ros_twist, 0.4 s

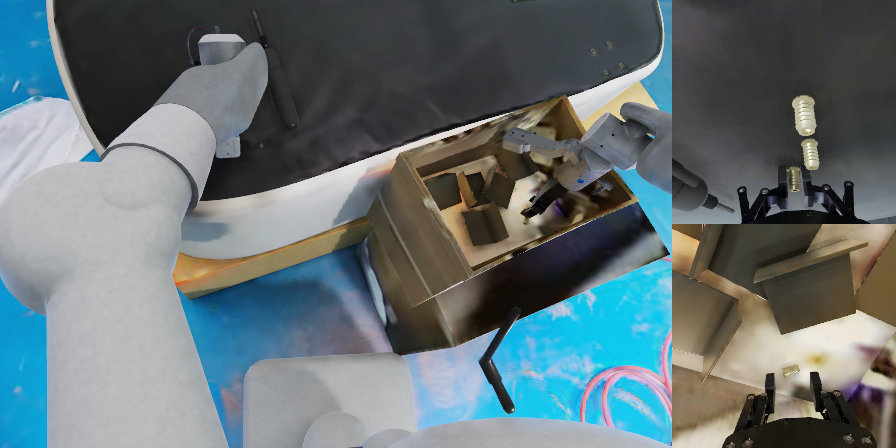R 456 -398 740, -1 -8 -100, 72 -69 4, 33. L 716 258 823, 66 10 -75, -13 99 3, 13. Camera 154 193 1486, 33 -19 -92, -8 -98 17

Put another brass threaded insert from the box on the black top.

right_twist: {linear: {x: -0.025, y: -0.027, z: -0.015}, angular: {x: -0.07, y: 0.17, z: 0.42}}
right_gripper: {position: 0.034}
left_twist: {linear: {x: -0.007, y: -0.002, z: 0.020}, angular: {x: 0.00, y: -0.01, z: 0.00}}
left_gripper: {position: 0.028}
